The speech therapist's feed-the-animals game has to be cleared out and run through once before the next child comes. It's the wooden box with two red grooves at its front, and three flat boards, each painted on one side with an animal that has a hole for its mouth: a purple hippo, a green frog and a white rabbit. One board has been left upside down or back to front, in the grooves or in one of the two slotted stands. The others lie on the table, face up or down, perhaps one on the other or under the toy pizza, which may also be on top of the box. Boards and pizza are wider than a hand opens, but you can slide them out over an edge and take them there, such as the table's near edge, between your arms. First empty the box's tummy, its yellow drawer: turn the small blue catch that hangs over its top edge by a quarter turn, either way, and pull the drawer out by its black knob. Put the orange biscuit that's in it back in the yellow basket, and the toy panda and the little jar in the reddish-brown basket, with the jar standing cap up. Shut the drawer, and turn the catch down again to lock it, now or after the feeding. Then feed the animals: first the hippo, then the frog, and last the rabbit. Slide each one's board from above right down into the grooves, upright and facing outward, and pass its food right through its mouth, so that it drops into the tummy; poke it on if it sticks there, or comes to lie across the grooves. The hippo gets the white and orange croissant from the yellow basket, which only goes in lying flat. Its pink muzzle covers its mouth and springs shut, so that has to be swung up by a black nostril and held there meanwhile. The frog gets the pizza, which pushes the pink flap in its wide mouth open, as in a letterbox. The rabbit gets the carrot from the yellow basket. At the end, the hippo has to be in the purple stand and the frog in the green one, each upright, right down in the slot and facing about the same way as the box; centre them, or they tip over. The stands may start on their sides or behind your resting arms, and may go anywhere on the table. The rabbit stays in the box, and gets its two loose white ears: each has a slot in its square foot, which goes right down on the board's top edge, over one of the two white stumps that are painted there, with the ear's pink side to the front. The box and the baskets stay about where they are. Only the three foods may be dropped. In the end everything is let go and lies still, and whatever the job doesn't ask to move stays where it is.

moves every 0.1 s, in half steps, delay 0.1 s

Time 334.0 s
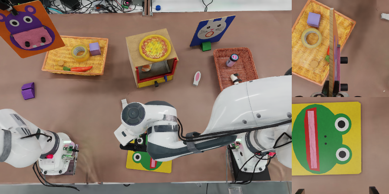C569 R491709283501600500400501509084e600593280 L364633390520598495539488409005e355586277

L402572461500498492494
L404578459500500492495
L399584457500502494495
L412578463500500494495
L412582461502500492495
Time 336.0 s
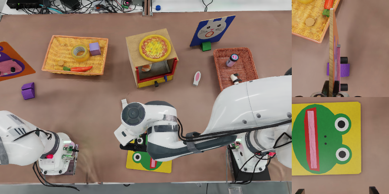C569 R491709283501600500400501509084e600593280 L316661366518598499531494405005e335597251

L477608456510508492495
L486608464510508492495
L492608470508508494495
L496606472508508494495e461552450
L504590476506506494495e463548458
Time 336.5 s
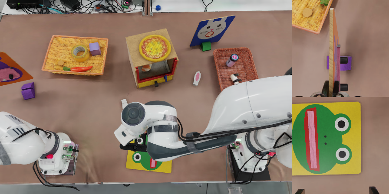C569 R491709283501600500400501509084e600593280 L309671360517599503528498404005e332601244

L512582482506506492495
L518578488506504490495
L520578490504504492495
L522580490504504492495
L522580492504504492495
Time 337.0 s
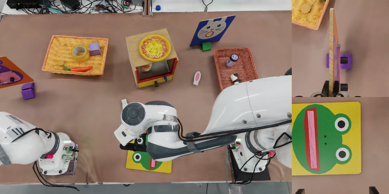C569 R491709283501600500400501509084e600593280 L307676359517599504527499404005e330603242

L522578492504504492495
L522578490502504492495
L524572490502504492495
L524566490502504492495e468536480
L524562492504504492495e468536480
